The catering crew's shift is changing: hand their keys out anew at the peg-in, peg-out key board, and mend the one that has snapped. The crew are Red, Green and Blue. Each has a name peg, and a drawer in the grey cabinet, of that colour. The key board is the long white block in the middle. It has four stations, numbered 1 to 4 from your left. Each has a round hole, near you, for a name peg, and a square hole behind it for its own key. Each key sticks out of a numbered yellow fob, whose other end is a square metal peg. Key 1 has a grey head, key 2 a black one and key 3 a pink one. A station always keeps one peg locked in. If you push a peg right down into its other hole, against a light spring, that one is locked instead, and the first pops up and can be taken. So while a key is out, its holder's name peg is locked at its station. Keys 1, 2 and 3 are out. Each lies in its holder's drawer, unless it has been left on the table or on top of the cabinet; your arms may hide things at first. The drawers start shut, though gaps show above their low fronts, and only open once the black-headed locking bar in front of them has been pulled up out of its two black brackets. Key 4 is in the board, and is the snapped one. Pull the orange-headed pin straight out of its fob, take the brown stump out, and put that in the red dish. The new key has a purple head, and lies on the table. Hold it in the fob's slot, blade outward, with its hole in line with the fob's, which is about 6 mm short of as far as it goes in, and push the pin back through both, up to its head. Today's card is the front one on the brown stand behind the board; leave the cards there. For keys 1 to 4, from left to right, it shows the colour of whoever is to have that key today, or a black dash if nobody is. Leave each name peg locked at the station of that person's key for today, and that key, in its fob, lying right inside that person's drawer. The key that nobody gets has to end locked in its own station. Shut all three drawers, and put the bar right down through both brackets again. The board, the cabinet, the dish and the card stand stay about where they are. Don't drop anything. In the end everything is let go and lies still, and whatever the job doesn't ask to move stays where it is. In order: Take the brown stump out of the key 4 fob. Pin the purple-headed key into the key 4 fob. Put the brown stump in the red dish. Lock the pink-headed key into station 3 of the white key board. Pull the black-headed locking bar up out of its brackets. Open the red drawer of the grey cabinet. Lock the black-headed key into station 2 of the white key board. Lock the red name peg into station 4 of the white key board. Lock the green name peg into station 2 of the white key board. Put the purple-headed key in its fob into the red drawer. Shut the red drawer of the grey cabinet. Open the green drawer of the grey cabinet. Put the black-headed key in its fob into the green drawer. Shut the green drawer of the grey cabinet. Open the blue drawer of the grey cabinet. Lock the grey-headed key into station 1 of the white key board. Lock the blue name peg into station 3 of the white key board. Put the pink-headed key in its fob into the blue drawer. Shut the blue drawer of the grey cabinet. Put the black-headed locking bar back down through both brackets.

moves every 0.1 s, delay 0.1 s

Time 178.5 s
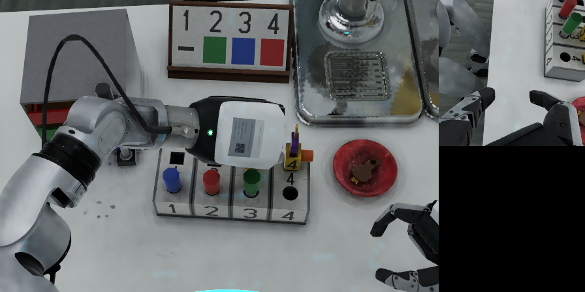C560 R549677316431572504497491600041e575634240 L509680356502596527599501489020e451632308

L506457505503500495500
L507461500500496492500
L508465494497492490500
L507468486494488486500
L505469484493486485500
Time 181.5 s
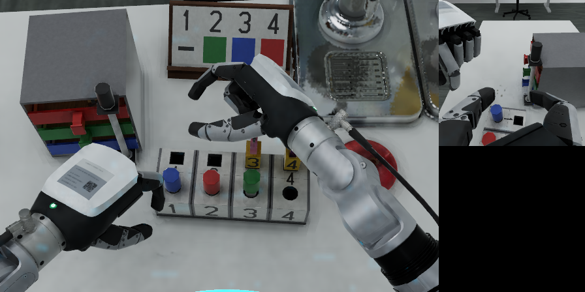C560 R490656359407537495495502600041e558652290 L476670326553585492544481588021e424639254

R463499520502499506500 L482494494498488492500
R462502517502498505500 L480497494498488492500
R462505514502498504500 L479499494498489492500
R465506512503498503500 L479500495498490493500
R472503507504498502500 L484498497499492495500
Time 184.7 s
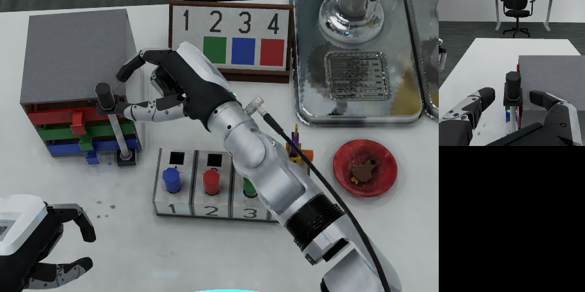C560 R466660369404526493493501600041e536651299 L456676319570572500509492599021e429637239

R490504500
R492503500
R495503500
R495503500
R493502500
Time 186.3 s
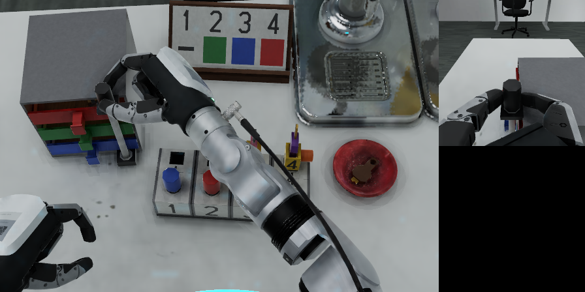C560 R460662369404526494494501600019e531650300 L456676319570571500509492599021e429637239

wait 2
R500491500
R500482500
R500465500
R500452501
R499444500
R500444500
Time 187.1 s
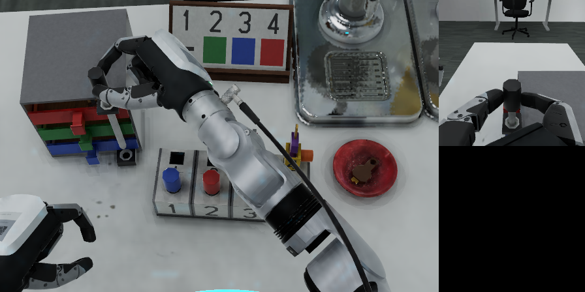C560 R459651369404527494494500600019e532647302 L456676319570571500509492599021e429637239

R501445501
R502445501
R501445500
R502446501
R504453502
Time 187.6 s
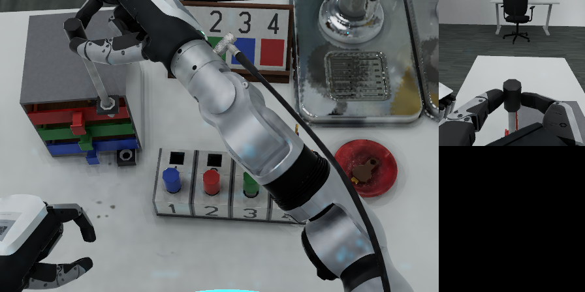C560 R458627368404527493493500600019e531636308 L456676319570571500509492599021e429637239

R504459503
R520480501499500496490
R536496498501500492490
R542503491504498489490
R524502488503496492490
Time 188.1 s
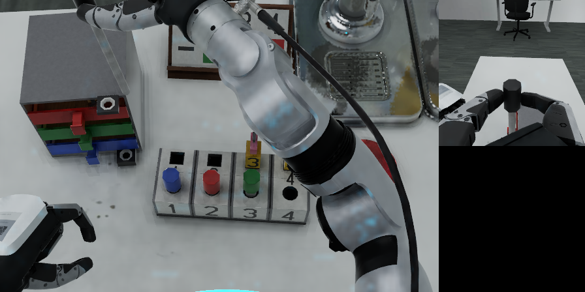C560 R466616367406533493492499600019e535627310 L456676319570571500509492599021e429637239

R523502487503496492490
R532503491504497491490e526501496
R541504490505497490490e533501493
R529500494505499493490
R529497493506498493490
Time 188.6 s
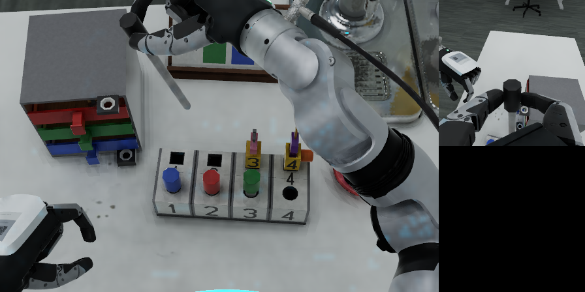C560 R478620361413548488485497599019e548627308 L456676319570571500509492599021e429637239

R533499493506498492490
R541502491507498490490
R528500493505498494490
R527500492505497493490
R532501492506497492490
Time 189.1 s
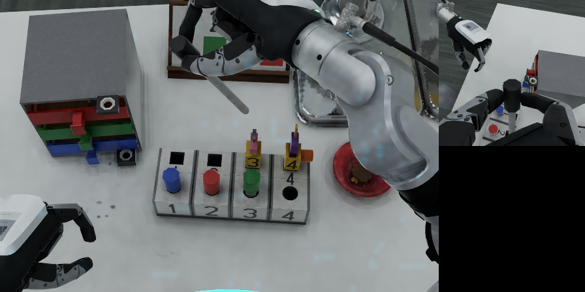C560 R491624356422561487479494597019e560627303 L456676319570571500509492599021e429637239

R540503491507498490490
R527498494506498494490
R526500493506498494490
R531504493507498492490
R539508492508498489490
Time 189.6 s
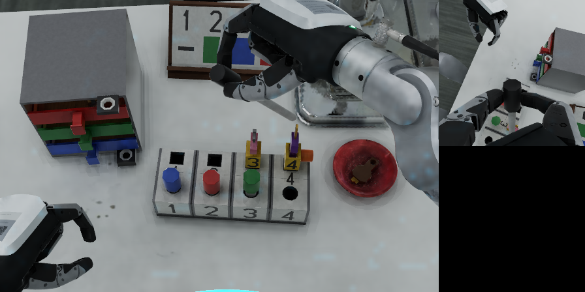C560 R503629350433573485471493596019e568626296 L456676319570571500509492599021e429637239

R525499495507498493490
R524501496508498493490
R528506495508499492490
R535513493509499489490
R531513492510498489490
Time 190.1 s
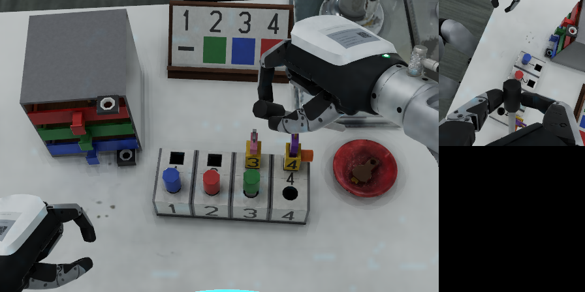C560 R514638344447584486464493593019e576627286 L456676319570571500509492599021e429637239

R529514492511497488490
R528514493511497488490
R526516494511497488490
R524518495511498488490e506502476
R523519495511498487490e505503477
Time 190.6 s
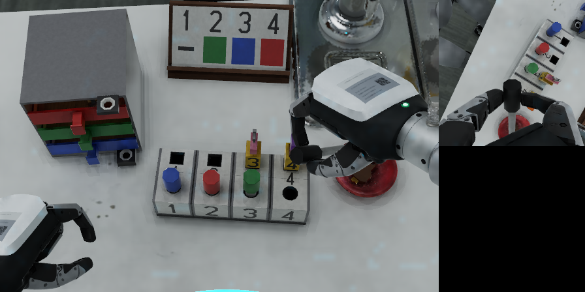C560 R525651336465593489455493589019e580627273 L456676319570571500509492599021e429637239

R517507501510499492490
R516510501510499491490
R517517499509499490490
R520527495509499487490
R516515500508500491490
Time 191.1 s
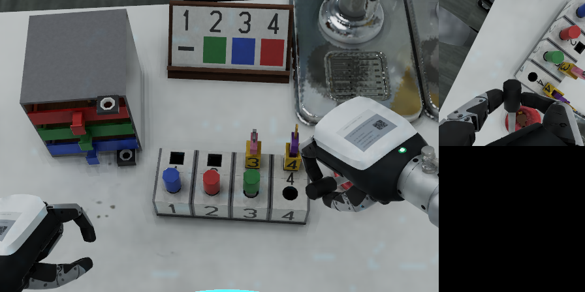C560 R530663330481598495448494585019e581629265 L456676319570571500509492599021e429637239

R514515501509500491490
R515521500509499490490
R516531496508499487490
R514521500507500490490
R513523499506499490490
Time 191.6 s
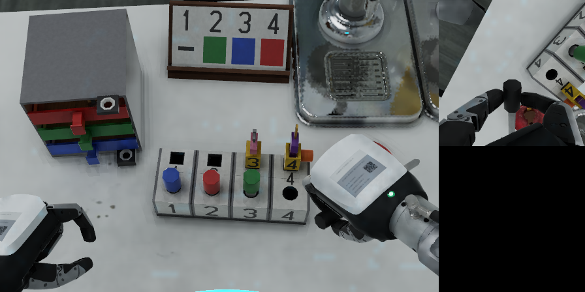C560 R533675326495600504443494582019e581632259 L456676319570571500509492599021e429637239

R514528497506499489490
R515534494506499488490
R513526496505500490490
R512522498505500491490
R511519498504500492490
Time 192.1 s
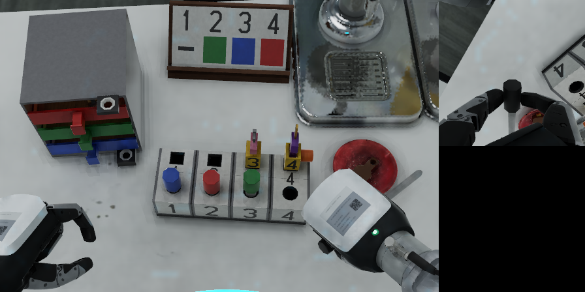C560 R535687322509599510439497579019e579636255 L456676319570571500509492599021e429637239

R511520497503501493490
R512518498503501494490
R512515499502502494490
R512512499502502495490
R511510499501502496490
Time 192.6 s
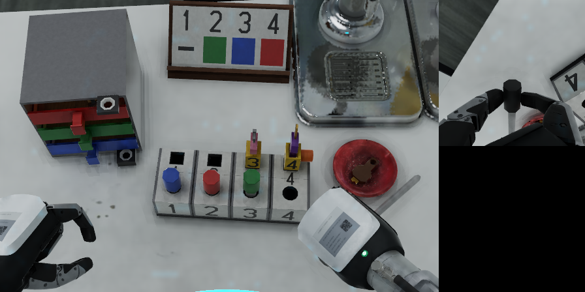C560 R536694321515598515436498577019e578639253 L456676319570571500509492599021e429637239

R511510499501502496490
R510510500501502496490
R510510499501502496490
R510508499500502497490
R509505500500502498490
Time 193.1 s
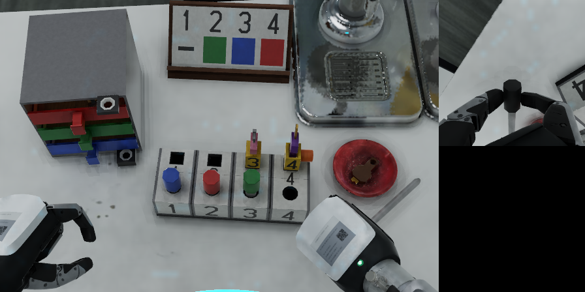C560 R537697320519597517435500576019e577641252 L456676319570571500509492599021e429637239

R509503501
R509502501500503499490
R508502501500503499490
R508502501500503499490
R507501501
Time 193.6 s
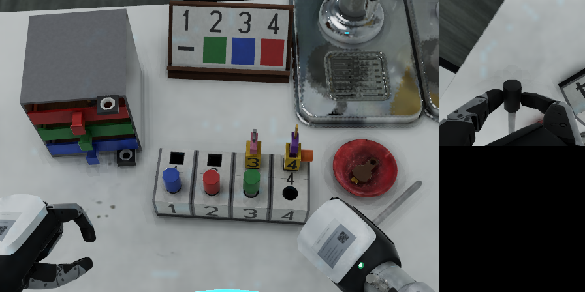C560 R537698319520597516436500577019e577641251 L456676319570571500509492599021e429637239

R505500501
R503500501
hold
hold
hold
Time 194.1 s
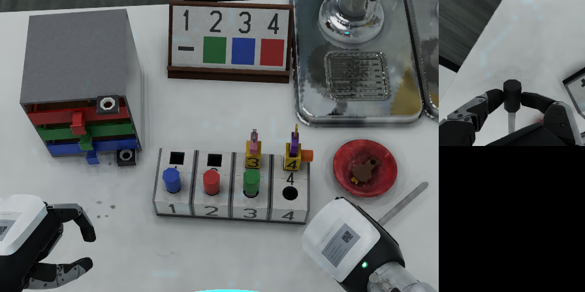C560 R539699320521596516437500578019e576641251 L456676319570571500509492599021e429637239

hold
R500506500
R499511500
R499514500
R499510499
R499508499
R499508499500500501490
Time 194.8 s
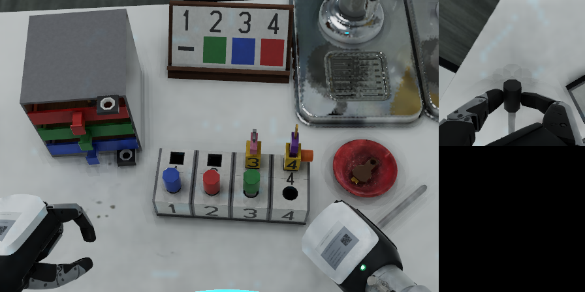C560 R539702320521596516438500578019e575643251 L456676319570571500509492599022e429637239

R498509499
R498509499
R498508499
R498508499
R498505499
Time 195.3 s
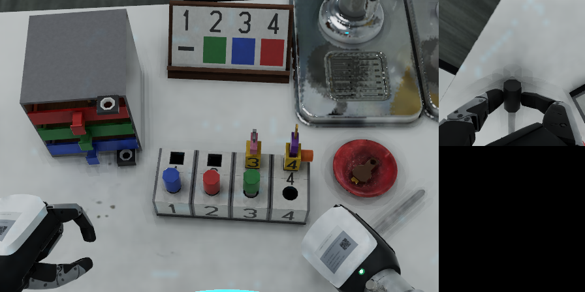C560 R539706320520597516438500578019e574645251 L456676319570571500509492599022e429637239

R498503500
R498501500500500501520
R498500499500500501520
R497500499499500501513
R497501498499500501505
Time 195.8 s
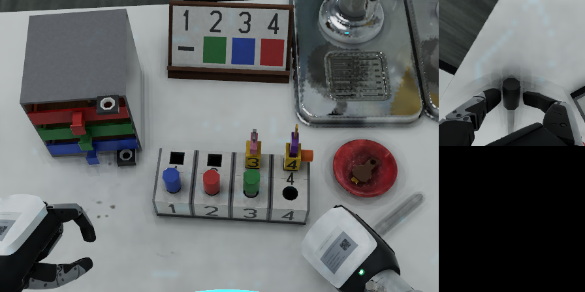C560 R539706320520596517438499579026e574645251 L456676319570571500509492599022e429637239

R497501498
R498501498
R498501498
R499500499
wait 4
R501488501 L499499506505503506505
R502477502 L498499511510506511505
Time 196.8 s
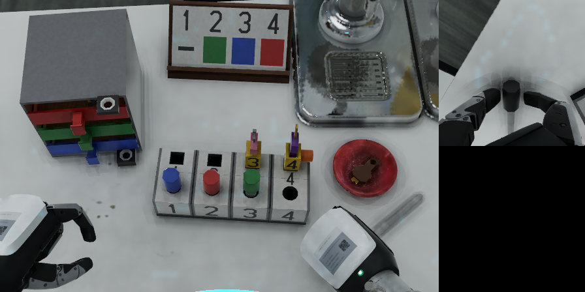C560 R539706320520597516438500578027e574645251 L456676319570572500509491599022e429637239

R502469502 L497500514513509515506
R501467503 L497502513513509515506
R503468507498504508500 L496503512513509516508
R504469511496507515500 L496503512513509516507
R506474509494510520500 L497503513513509516508
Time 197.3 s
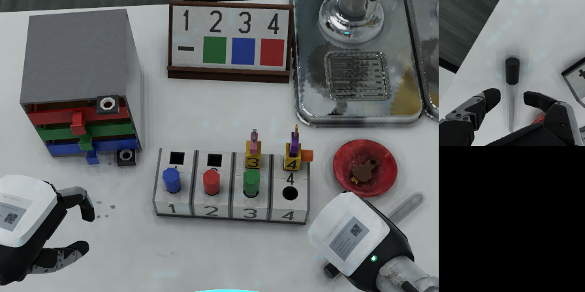C560 R540694320516598514439499579027e578637251 L454675325554583509524474594026e428640243

R507478507494512521500 L497503513513509516506
R509482505494513520500 L497502513513509516505
R510483504495512520500 L496502513513509515500
R511484502495512520500 L497503513513509515500
R511485501495512520500 L496503513513509516500
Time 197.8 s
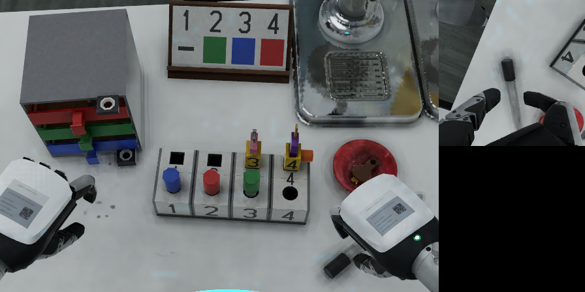C560 R542686320487599504454490588027e579631250 L453675332537590523543462582030e427642247

R511485501495512520500 L496503513513509516500
R511485501496512520500 L496502513513509516500
R511487499495513521500 L496502514513509516500
R511487498495513521500 L497501514513509516500
R512487498495513521500 L496501515514509516500
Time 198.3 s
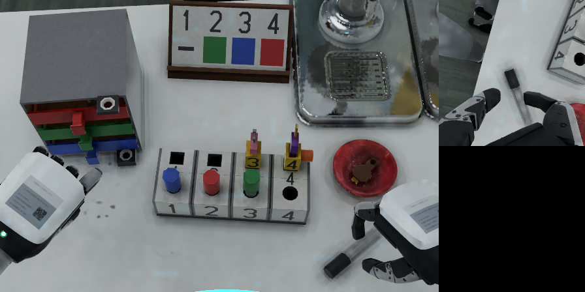C560 R544682318461592500472488595027e579630246 L452675337522590537561458567030e427644252

R512488498495513520500 L495501516514509516500
R512488497495513520500 L495501516514509516500
R511488497494512521500 L494501515514508516500
R510491499496509514500 L494501515514508516500
R508495502499505507500 L494500516514508517500
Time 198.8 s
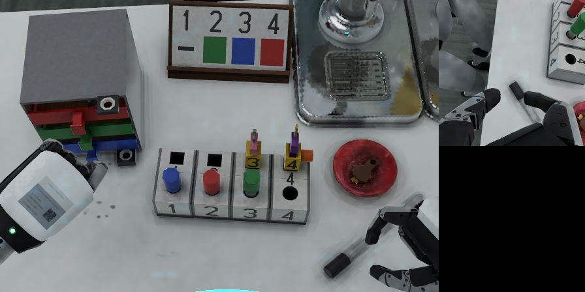C560 R547678315433575502493491599027e577630242 L451675344508583555579461547030e427646258

R506499501500503502500 L495499516514508517500
R506499502 L496500515514508516500
R505499502 L496500516514509516500e496495518
R505498503 L496500516514509516500e496493520
R504498503 L495500515514508516500
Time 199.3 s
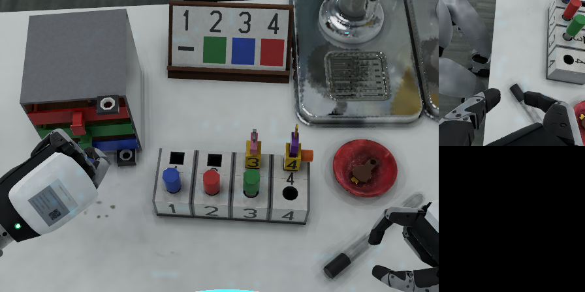C560 R548677315431572503496491600027e577630242 L449675351499570572592472528030e427647265

R503499502 L496501513513507514500
R502500501 L496500511510506511500
L497501509505503507500
L497500508502501503500
L498499509
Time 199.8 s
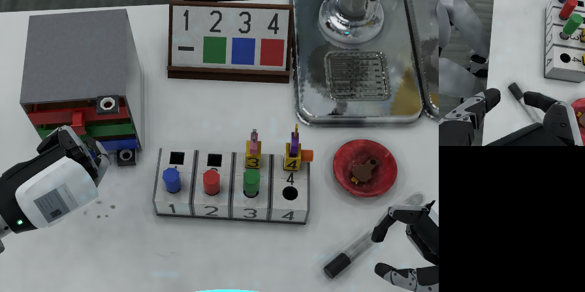C560 R548677316431572504497491600027e577630242 L448676355497558581597483516030e427645272

L498498511
L498499510e498492512
L499499506e497492508
L498497503
L499497503
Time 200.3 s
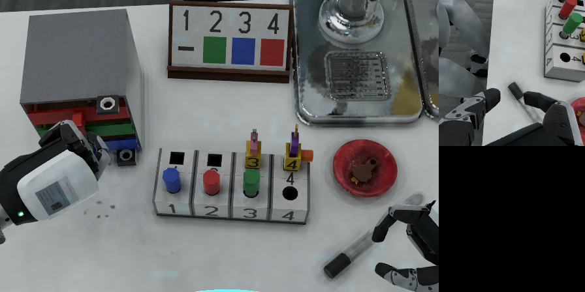C560 R548677316431572504497491600027e577630242 L448677358497558581598484515030e427644276

L497495504
L497495504
L499496503
L499497502
L499498501
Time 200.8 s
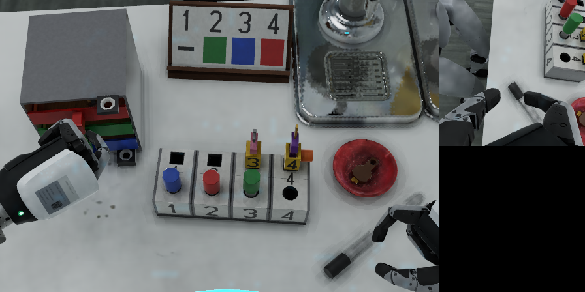C560 R548677316431572504497491600027e577630242 L448677358497558581597483516030e427644276

L500498501
hold
hold
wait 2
L500501505
L499502510
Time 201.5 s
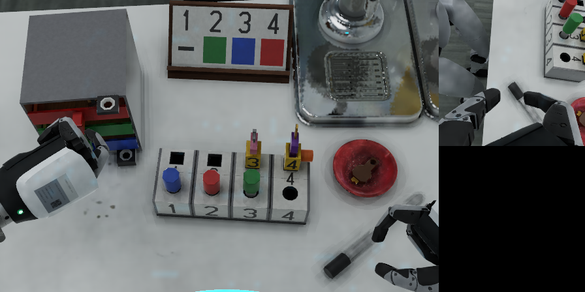C560 R548677316431572504497491600027e577630242 L448676359496557582597483516030e427643277

L498505511
L498509508
L499509505
L499506505e502495511
L500505506e501493512
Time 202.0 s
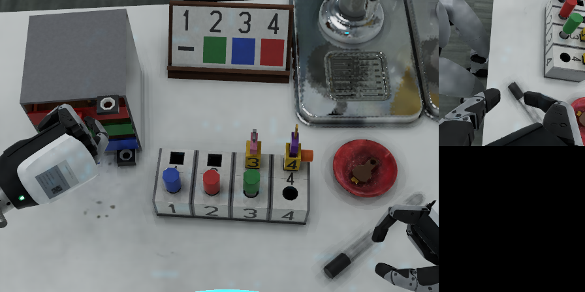C560 R548677316431572504497491600027e577630242 L447676364496557582597483516030e430644282

L500505506
L499505504
L500504501
L501502499
L502501499500500500466
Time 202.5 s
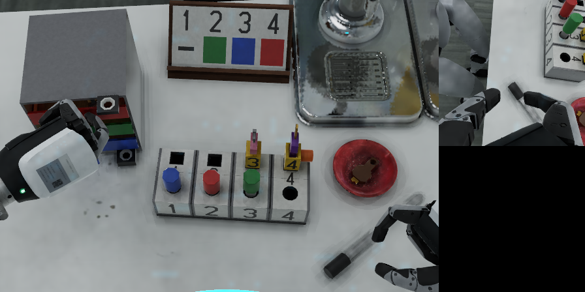C560 R548677316431572504497491600027e577630242 L447677366496557582597484516030e431643286

L502501500500500500466
L500502500500500500490
L499502500499499500489
L499501501499499500489
L500501500
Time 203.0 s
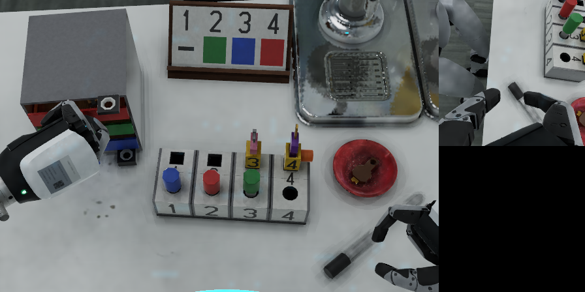C560 R548677316431572504497491600027e577630242 L448677366497557582598484515015e431643285

hold
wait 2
L500501495
L500501490
L502501480
L503501474
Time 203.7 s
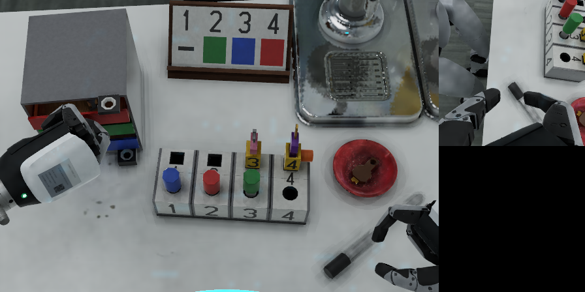C560 R548677316431572504497491600027e577630242 L448677364497557582598484515015e429642282

L505501466
L505501462
L505500472e491486480
L504501472e493485483
L504501468
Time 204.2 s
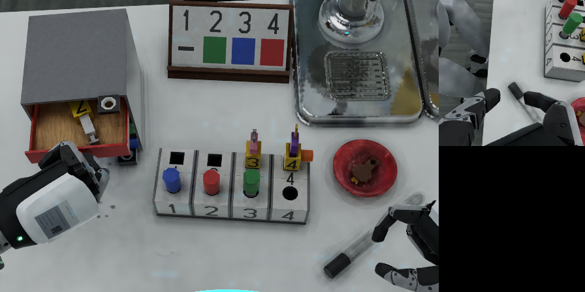C560 R548677316431572504497491600027e577630242 L449677350497558582598484515015e423637270

L504501469
L504500473
L503500476500500499490
L503500477
L502501482
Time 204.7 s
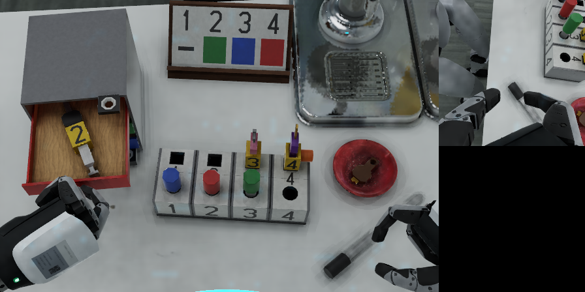C560 R548677316431572504497491600027e577630242 L450677337497558582598484515015e421632263

L502500485
L502500487
L502501488
L502500489
L502500490
